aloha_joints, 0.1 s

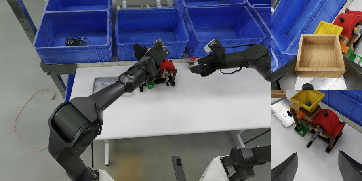R joints -7 77 -63 49 52 -70, 357 -193 251, 56 53 -64, 68 -73 0, 59. L joints -49 96 -82 48 39 -13, 397 13 273, 82 -19 -53, -54 -56 -63, 61. Camera -137 126 733, 62 -7 -78, -11 -99 0
[-0.851, 1.671, -1.434, 0.835, 0.685, -0.232, 0.61, -0.117, 1.340, -1.091, 0.859, 0.899, -1.220, 0.59]

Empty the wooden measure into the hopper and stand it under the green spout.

[-0.722, 1.465, -1.238, 0.301, 0.314, 0.003, 0.50, -0.117, 1.340, -1.091, 0.859, 0.899, -1.220, 0.60]
